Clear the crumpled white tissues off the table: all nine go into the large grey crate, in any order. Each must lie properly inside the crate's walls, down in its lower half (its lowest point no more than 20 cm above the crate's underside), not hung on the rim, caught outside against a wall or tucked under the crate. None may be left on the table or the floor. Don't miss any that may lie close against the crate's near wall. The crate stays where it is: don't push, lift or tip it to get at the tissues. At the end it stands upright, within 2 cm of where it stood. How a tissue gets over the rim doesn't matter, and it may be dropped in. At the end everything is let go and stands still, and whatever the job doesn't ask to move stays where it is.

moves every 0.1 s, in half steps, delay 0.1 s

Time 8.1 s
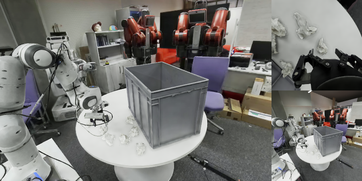C524 R417674465499600499401499510087e383518405

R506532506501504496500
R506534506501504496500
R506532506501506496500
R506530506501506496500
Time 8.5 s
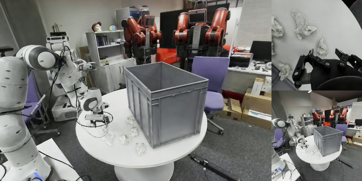C524 R417677465499600499401499510087e384520407

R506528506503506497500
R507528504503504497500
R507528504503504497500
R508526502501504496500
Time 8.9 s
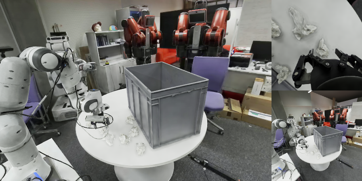C524 R417680466499600499401499511087e386522409

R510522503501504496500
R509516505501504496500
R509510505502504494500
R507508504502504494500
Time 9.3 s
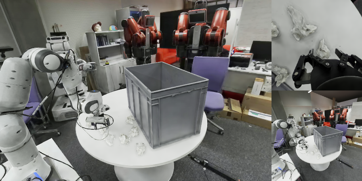C524 R417682466498600499401498511087e387524410

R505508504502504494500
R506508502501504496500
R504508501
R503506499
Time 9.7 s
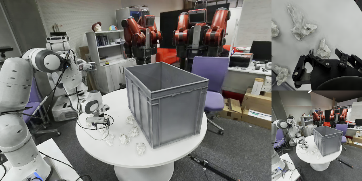C524 R418683466500600499401500511087e387524411

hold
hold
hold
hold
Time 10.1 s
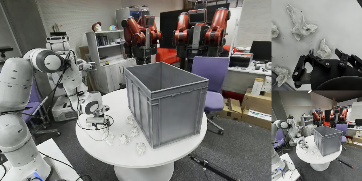C524 R418684466500600500401500512087e387524411

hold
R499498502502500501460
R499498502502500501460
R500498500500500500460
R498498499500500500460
